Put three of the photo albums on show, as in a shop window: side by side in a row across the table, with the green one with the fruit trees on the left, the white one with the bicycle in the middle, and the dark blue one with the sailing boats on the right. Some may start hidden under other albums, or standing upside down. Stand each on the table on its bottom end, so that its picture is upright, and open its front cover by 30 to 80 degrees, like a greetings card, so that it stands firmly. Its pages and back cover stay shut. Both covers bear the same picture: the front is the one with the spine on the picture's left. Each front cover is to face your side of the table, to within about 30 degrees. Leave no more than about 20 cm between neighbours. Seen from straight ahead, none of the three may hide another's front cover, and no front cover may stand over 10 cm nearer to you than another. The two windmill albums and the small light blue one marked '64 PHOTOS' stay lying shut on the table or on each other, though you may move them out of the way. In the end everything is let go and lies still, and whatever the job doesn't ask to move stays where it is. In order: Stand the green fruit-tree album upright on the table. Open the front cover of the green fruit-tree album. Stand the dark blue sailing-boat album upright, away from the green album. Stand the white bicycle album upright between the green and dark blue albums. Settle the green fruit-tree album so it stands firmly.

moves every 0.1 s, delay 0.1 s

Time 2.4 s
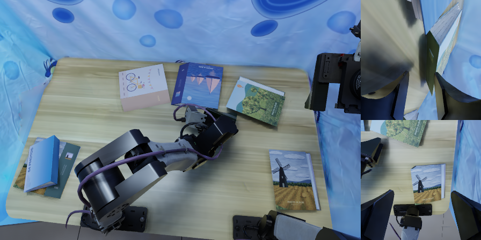C568 R576606301505588547600499491087 L538672320536554576525416548038

L507489507503498497500
L507491506503498497500
L505494503
L502499501
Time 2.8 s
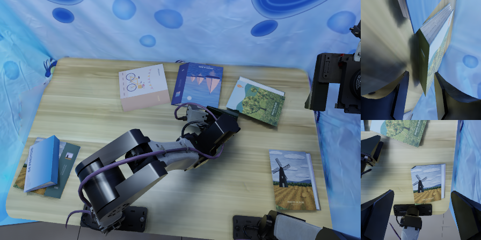C568 R576606301505588547600499491087 L540670322536551578522414546038

hold
hold
hold
L503499503
L505499506502501499500
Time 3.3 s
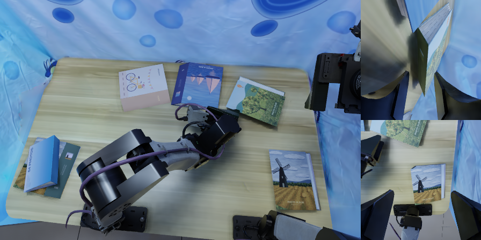C568 R576606301505588547600499491087 L540669322536551578522414546038

L509500512503501498500
L510502516504501498500
L511503518504501499500
L510503519503502499500
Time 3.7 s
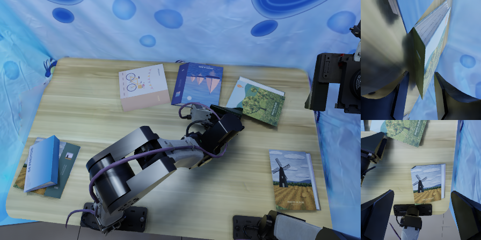C568 R576606301505588547600499491087 L544671325537548579520412544038

L507504520
L506506520
L506507514
L506506510500503501500
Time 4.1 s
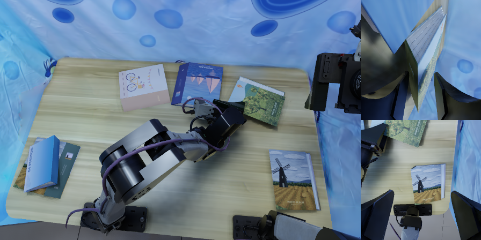C568 R576606301505588547600499491087 L546672332536546581518411542038

L504504504500503501500
L502502503500503501500
L501501502500503501500
L501500501500503501500
